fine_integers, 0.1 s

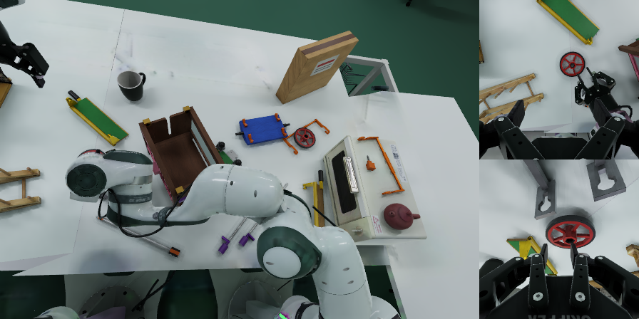R 498 326 77, 49 31 -81, -59 81 -5, 37. L 550 406 367, -5 2 -100, -2 -100 -2, 88. Camera 150 11 868, 43 -18 -89, -2 -98 19
49764,32631,7652,-8000,24026,1862,3704,54993,40623,36731,-31165,330,791,8758

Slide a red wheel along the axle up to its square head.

49196,34087,8234,-8279,24116,2640,3761,54991,40623,36735,-31165,329,791,8760
